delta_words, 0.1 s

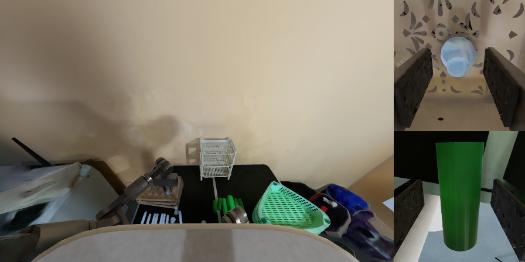R 134 923 177, 0 100 1, 98 0 18, 52. L -218 832 443, 0 100 0, 100 0 -1, 40. Base. Camera 947, 0 56 83, 100 0 0

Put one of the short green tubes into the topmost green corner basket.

R down 5 near 3 tipaway 0 close 1 L close 1 B500500500
